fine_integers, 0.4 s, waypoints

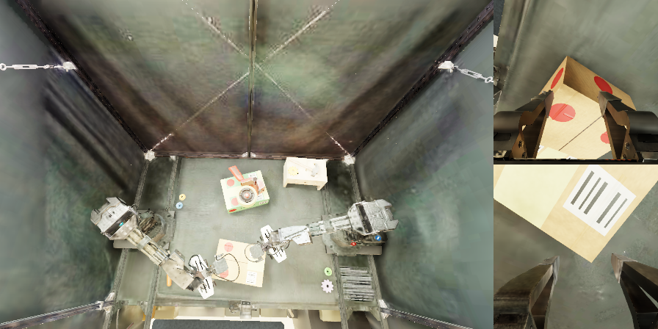R -80 -89 87, -12 21 -97, 88 48 -1, 54. L -191 161 116, 9 -20 -98, 89 46 -2, 52. Camera -175 8 1137, 44 0 -90, 2 -100 1
-7979,-8945,8680,-14917,-25141,-1687,5394,-19140,16088,11590,15328,25262,-1924,5170

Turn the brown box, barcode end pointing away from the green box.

-8093,-8608,8316,-14913,-25159,-1681,5460,-20028,15634,9128,15040,25264,-1736,5282
